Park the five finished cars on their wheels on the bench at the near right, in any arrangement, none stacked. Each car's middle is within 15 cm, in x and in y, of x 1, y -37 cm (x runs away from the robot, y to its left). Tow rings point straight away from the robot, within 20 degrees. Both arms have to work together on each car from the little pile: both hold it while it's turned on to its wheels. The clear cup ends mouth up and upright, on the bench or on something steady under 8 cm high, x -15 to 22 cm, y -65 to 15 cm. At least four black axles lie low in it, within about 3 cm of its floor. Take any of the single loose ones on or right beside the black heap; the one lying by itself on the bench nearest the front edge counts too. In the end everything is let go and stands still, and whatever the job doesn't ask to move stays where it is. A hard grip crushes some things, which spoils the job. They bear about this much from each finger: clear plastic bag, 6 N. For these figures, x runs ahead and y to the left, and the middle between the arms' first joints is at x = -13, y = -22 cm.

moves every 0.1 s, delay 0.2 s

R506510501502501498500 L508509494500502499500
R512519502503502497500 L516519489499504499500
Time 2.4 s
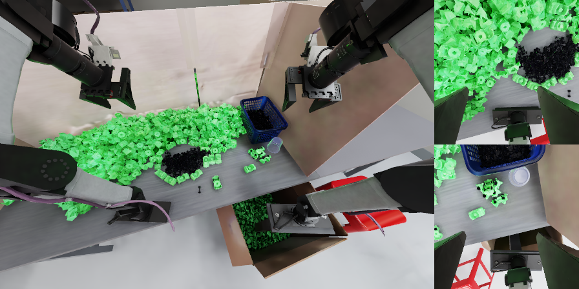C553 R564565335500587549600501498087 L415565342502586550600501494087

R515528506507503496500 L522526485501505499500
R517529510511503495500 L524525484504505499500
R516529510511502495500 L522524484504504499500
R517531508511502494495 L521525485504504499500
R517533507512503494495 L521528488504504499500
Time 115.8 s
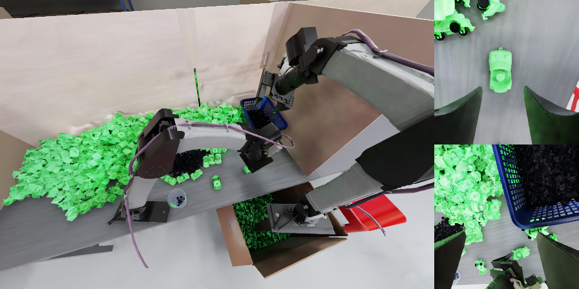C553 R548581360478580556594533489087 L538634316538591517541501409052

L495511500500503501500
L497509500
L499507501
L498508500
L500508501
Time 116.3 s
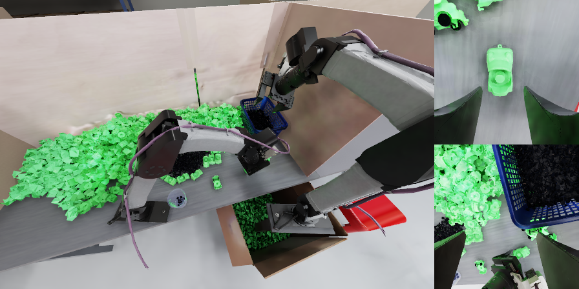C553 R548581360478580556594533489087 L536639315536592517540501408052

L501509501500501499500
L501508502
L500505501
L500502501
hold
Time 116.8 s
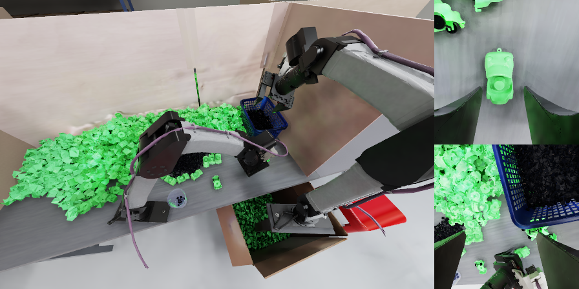C553 R548581360478580556594533489087 L536642315537591517540501408052

hold
hold
L500500501500501500460
L500500501500501500460
L500499501500500500465
L500499501500500500470
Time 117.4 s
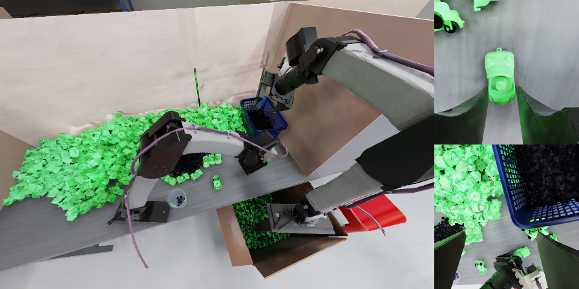C553 R548581360478580556594533489087 L536642315537591517540501408033

L500499501500500500470
L500499501500500499470
hold
hold
R506504494501497498495 L504485501500500498490
R513508488503494495495 L509471501502499496490
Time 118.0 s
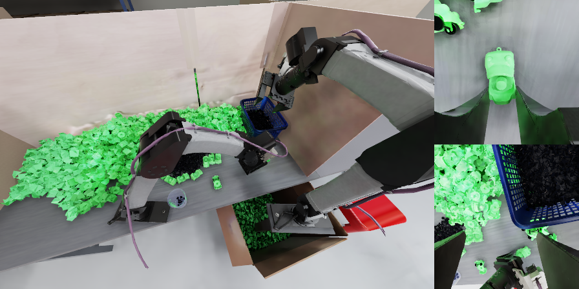C553 R548581360478580556594533489087 L536642315538591517539501408031

R518511482503492494495 L514459502503499494490
R526516476503492492495 L518449499503494492490
R534518477505492491495 L519443496503489491490
R531517480504493492495 L517447495503489492490
R524515488502496494495 L517458492503484492490
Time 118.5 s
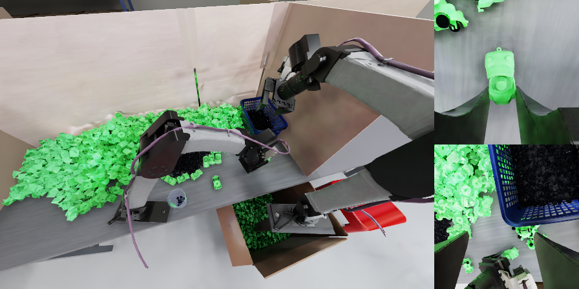C553 R553586356479579557596527499078 L536638316535592518543501410031

R517512495501499497495 L517468491503478493490
R513510496500500499495 L515472489502473494490
R509508494499501499495 L517473490503470493490
R506506493499501500495 L519476490503469493490
R506506493499501500495 L517482490502468494490
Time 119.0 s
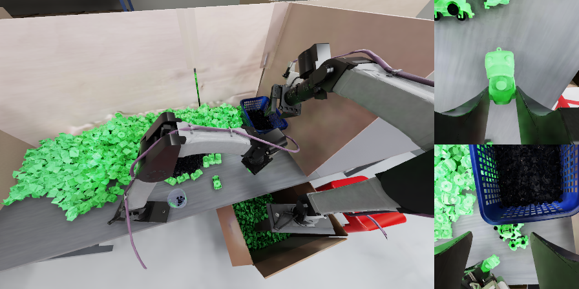C553 R558588355481579559598522503070 L538633312531592525561501421031

R506506493499501500495 L517487490502468494490
R505506493499501500495 L516490490502469494490
R505506493499501500495 L516489490502469494490
R505506493499501500495 L517488490502469493490
R506506493499501500495 L518488490503469493490
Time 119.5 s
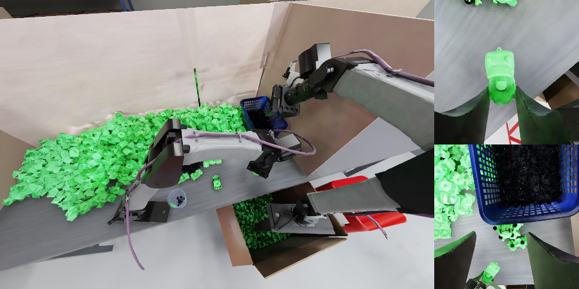C553 R558588355481579559598522503060 L542629307520591536587501450031

R505506493499501500495 L517490490503469493490
R505506493499501500495 L513494490503472495490
R505506493 L508498491502474497490
R505506493 L505504494502480498490
R505506493 L505508497502485497490
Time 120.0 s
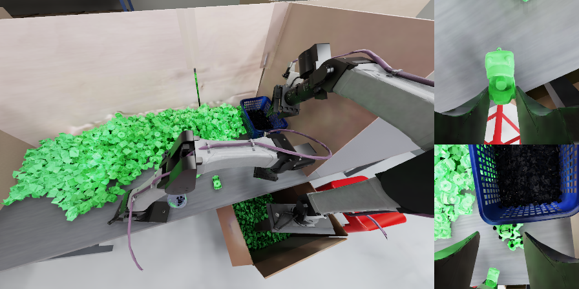C553 R558588355481579559598522503052 L544629304507591540598501479031

R505503495 L503508497503490498490
R504500497 L501506497503493500490
R502499498 L499504497503495501490
L500505497502497500490
L502503498
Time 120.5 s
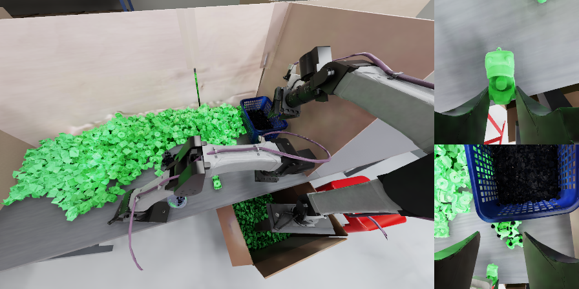C553 R560590354481579558598521502052 L544634303501591540600501496031

L499504499
L499504499
L499503500
hold
L500496500
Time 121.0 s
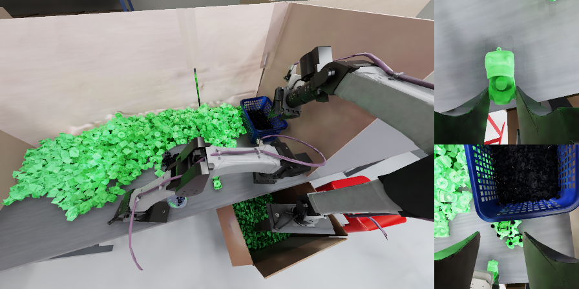C553 R560590354481579558598522502052 L543638303499592540600502497031

L500495499
L500494500
L501492500
L501492500
L502492500
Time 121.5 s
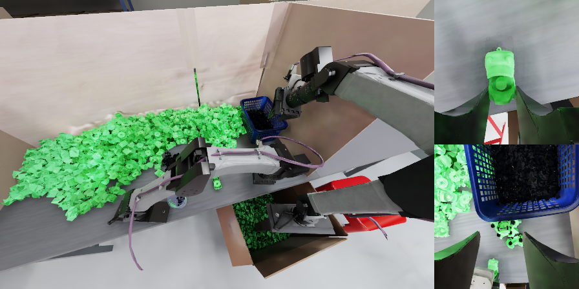C553 R560590353481579558598522502052 L543639303499592540600503497031

L501492500
L502492500
L501492500
L502492500
L502492500
L501492500
L502492500
L502492500
L502492500
L502492500
L502492500
L501492500
L502492500
L502493499
L502493499
L502493499
L502493499
L502493499
L502493499
L502493498
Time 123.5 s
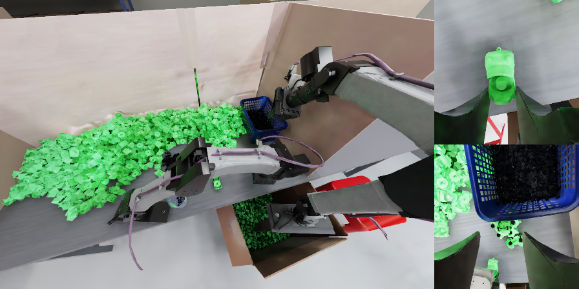C553 R560590353481579558598522502052 L543639303498591541600503498031

L502495498501501499490
L502497497500502500490
L503500496499504501490
L504504495498506502490
L505506494498506502490
L505509494498506502490
L503508493498505502490
L503506493498504501490
L503503493498503501525
